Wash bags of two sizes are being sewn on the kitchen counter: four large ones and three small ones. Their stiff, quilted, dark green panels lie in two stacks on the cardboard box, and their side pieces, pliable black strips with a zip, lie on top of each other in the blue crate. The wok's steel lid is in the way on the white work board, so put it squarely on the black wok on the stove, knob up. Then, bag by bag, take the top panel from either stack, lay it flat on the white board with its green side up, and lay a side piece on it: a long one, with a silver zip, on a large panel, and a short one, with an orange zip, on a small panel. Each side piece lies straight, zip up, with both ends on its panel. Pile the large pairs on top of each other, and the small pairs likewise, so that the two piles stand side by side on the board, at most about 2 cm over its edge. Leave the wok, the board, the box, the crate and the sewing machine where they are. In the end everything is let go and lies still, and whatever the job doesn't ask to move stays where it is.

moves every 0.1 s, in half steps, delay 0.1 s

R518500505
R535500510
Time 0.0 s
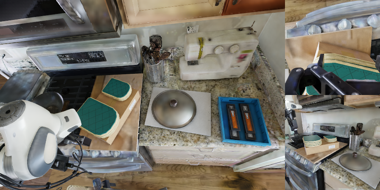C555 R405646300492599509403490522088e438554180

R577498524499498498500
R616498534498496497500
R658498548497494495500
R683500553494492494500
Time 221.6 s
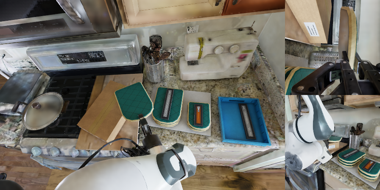C555 R471659332471511595500401512015e452543233

R597516525496568493490
R601528527493566493490
R596550526491554494490
R590572525490544495490
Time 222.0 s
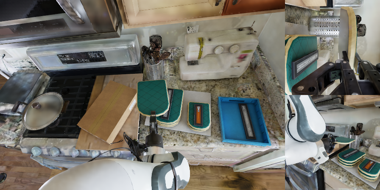C555 R486659335505513599504401512015e450542232

R573578524488530493490
R562580526488520493490
R541562526491512494490
R525544524495506492490
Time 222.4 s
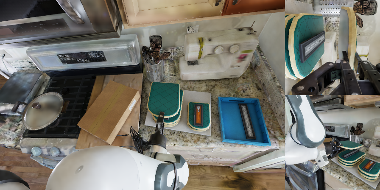C555 R495666335520516597507401515015e453544238

R514528522497504492490
R509520518499502491490
R507516514499502491490
R507514514499502491490
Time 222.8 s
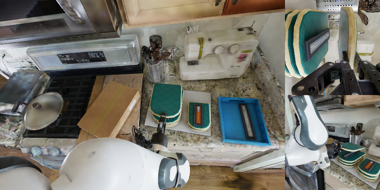C555 R497669336522518596508402516015e455545242

R506516513498502494490
R505512508
R505508504
R504502499
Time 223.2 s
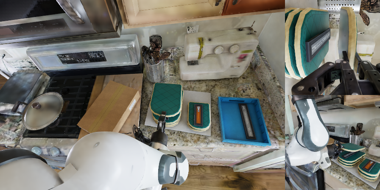C555 R497670338523518596505402517015e456546245

R505498497
R504496495
R502494496
R498494497
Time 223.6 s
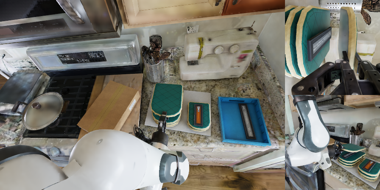C555 R498671338523518596504402517015e456546246

R496496498
R496496498
R496496498
R498496497
R498496497
R496512498497504499490
R496530498496508501490
R496542498494508499490
R494552499494506499490
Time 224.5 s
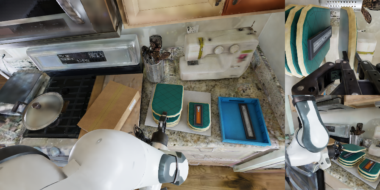C555 R498672338525518595505402517015e456547247

R494544502
R498536504
R497524507
R498518508
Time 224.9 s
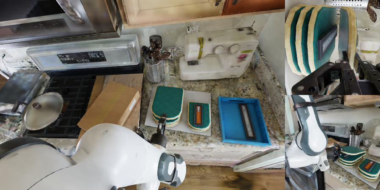C555 R498676337527519594505402519015e457548250

R499514510
R499512510
R498512508497500499514
R502508506
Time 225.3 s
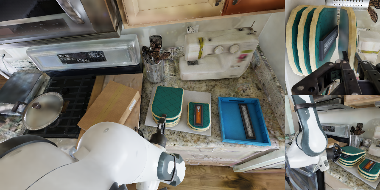C555 R497677338527520594505402519015e457548251

R504504502497500502515
R504500499497500502508
R504506499491500504500
R504514499486502504500
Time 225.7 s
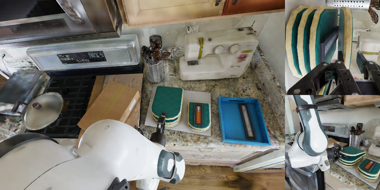C555 R497677339527520594505402519030e458549252

R504518502483502506506
R504518502481502508506
R501514497481500508507
R499508491481500508500
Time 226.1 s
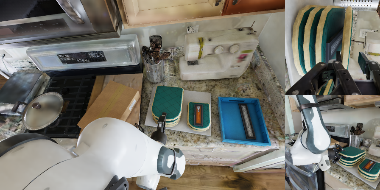C555 R498680340527527592506404526036e457549252

R497502481482500509505
R493496471482500509500
R487486458484500508505
R482478450486498507500
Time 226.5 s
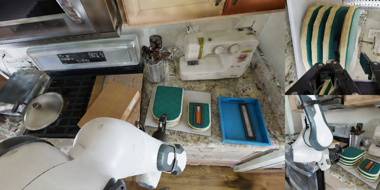C555 R499683338527535590507406535041e456548250

R479440449484488501500
R478406452482478495500
R504378455476466485500
R530362451473460477500
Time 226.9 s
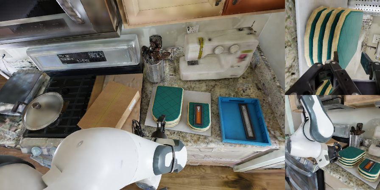C555 R496679335521543588503410544044e452545241

R576386455469456470506
R611418461465456468506
R635456469462456467509
R647486476459456467500
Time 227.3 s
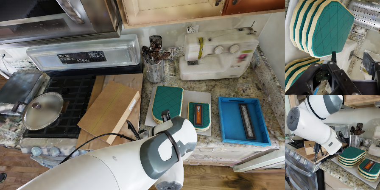C555 R504662332506553585477418553050e447542226

R654502481458456468508
R659510484457454466500
R665512490458454468506
R671512491458454468500
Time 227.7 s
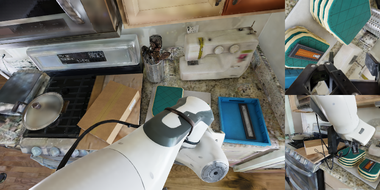C555 R523659330496568573449436557059e452543231

R678512491458454468500
R683510491458452468500
R690510491458452468500
R697510491459452467500
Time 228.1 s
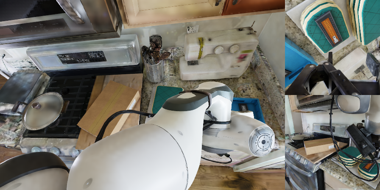C555 R545660329491582557425457550061e462547242

R703514489458452465500
R708518489460450464500
R702548488462454467500
R696572489466458470500
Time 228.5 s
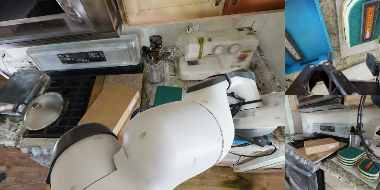C555 R569663329493591540409478535061e475556255

R678606487471466474500
R664624488475472476500
R644620490478478481500
R632606493482482483500
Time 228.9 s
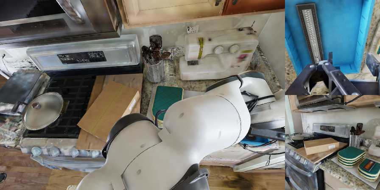C555 R589680328497596527403491521061e489572265

R612572496487486484500
R593542497490488485500
R572508496494492487500
R554484496495496489500
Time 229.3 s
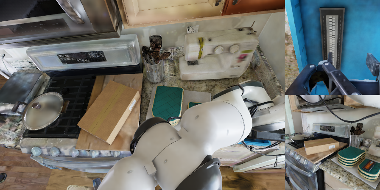C555 R600696328499598522401495515061e498588270

R543470493496498491500
R535466491497498492500
R533468488496498493500
R529470486496498493500
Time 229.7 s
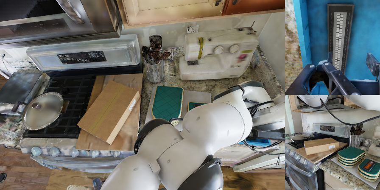C555 R603697329500598522401497514061e499591270

R525476486
R514484493
R505492497
hold
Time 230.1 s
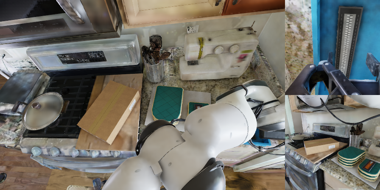C555 R607694327502598520401500513061e500591269

R495500503
R495500503
hold
hold
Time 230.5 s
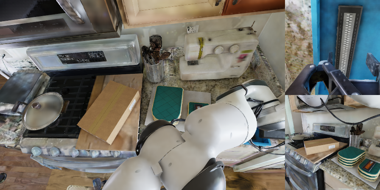C555 R606694328502598520401500513061e500591269

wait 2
R500514512
R501528523500502500500
R504548536
R510566544
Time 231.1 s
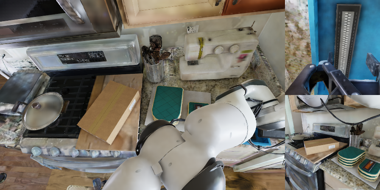C555 R606695329502598520401499514061e500592270

R514568536
R516562525
R517542515
R518522510
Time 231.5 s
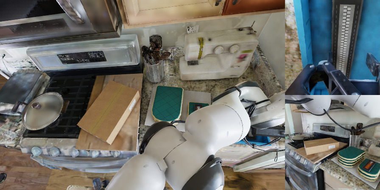C555 R605703333500598519401497514061e502598272

R520508509501502494500
R519502507503502493500
R518504505502502496500
R517506503
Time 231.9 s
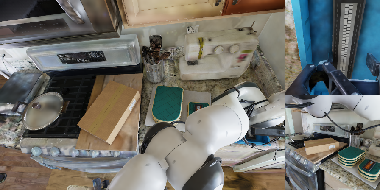C555 R605704334501598519401498514061e502600272

R514506503
R509506503
R505504504
R502502503
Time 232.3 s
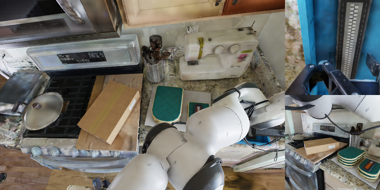C555 R607705334502598520401499515061e503601272

hold
hold
hold
hold
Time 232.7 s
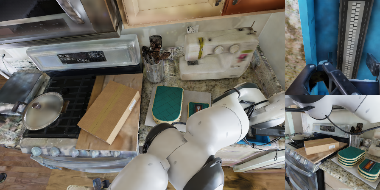C555 R607705334502598520401500515061e503602272

hold
R497500499502500499461
R497500502502500499461
R496500501500500500464
R494500502501500502473
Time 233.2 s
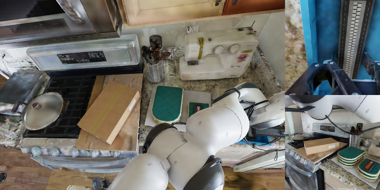C555 R608705334503598520401500515045e503602272

R493500500500500500481
R494500499500500500481
R494500499500500500481
R494500499
R494500499
R494500499
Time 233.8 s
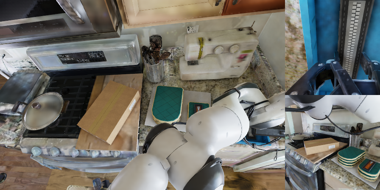C555 R608705334503598520401500515041e503602272

R494500499
R494484499
R494468499
R497430499
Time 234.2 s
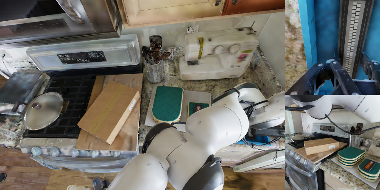C555 R607705334503598520401500516041e503601272

R499396498
R498356494
R494330487
R485320484493500504490
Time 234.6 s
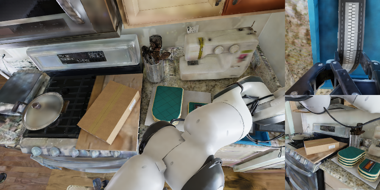C555 R608692337504597523401500515041e501595271

R474320481492502503490
R424366490489502502490
R379414498489504502490
R340462504489506502490
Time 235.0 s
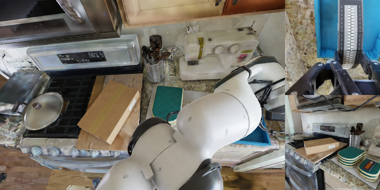C555 R603667338503597525401500515041e495582268

R321486504491506501490
R316496500492506498490
R318494495492508498490
R323488492493508497490
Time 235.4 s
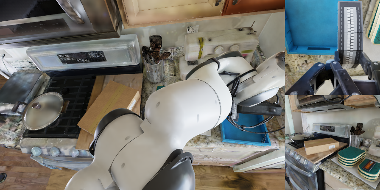C555 R578666345502597523401498516041e480567268

R325484492493508497490
R329482494495508496490
R334482498495508496490
R338482501498508497490
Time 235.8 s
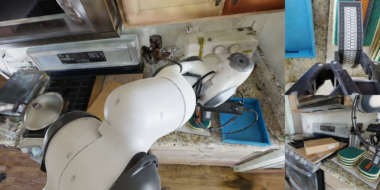C555 R550666348502598521402498519041e466556262

R341480506498506497490
R345484508499506496490
R347486514499506496490
R363494513499506496490
